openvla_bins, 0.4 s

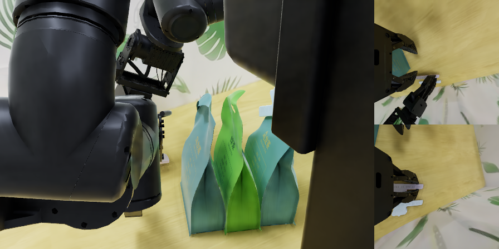R -160 76 1179, -42 81 40, -26 -53 81, 19. L -94 107 1042, -6 39 92, -8 -92 39, 61. Camera 743, 0 -83 -56

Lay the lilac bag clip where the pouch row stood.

128 130 131 129 128 127 120 128 128 128 128 128 128 163
